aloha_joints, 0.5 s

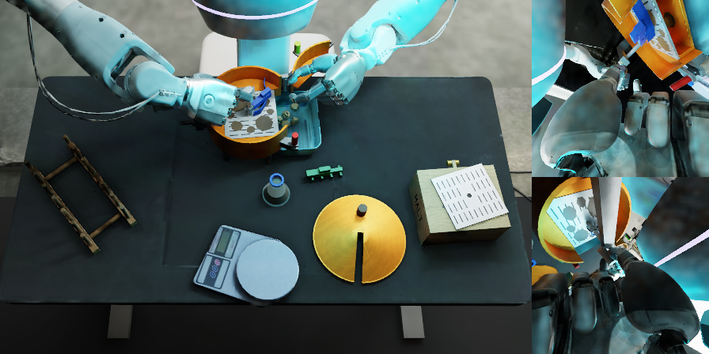R joints 98 -54 -17 106 -84 20 25, 313 -44 209, -49 32 -81, -62 -78 7, 12, tips -42 -86 196, -41 -107 196, -24 -78 97, -3 -79 92, 16 -86 82. L joints 32 -73 11 122 -71 -40 20, 281 79 176, 7 -94 -33, 100 7 1, 26, tips -44 80 194, -43 114 194, -24 80 99, -4 81 93, 15 86 83. Camera 988 7 1223, -43 1 -91, 2 100 0
[0.557, -1.280, 0.190, 2.126, -1.238, -0.691, 0.342, 0.27, -0.044, 0.080, 0.194, -0.043, 0.114, 0.194, -0.024, 0.080, 0.099, -0.004, 0.081, 0.093, 0.015, 0.086, 0.083, 1.712, -0.935, -0.300, 1.851, -1.464, 0.342, 0.441, 0.13, -0.042, -0.086, 0.196, -0.041, -0.107, 0.196, -0.024, -0.078, 0.097, -0.003, -0.079, 0.092, 0.016, -0.086, 0.082]

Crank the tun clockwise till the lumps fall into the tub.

[0.557, -1.280, 0.190, 2.126, -1.238, -0.691, 0.342, 0.30, -0.044, 0.080, 0.194, -0.043, 0.114, 0.193, -0.024, 0.080, 0.099, -0.004, 0.081, 0.093, 0.015, 0.086, 0.083, 1.716, -1.017, -0.313, 1.949, -1.482, 0.337, 0.415, 0.07, -0.042, -0.086, 0.196, -0.041, -0.107, 0.196, -0.024, -0.078, 0.097, -0.003, -0.079, 0.092, 0.016, -0.086, 0.082]
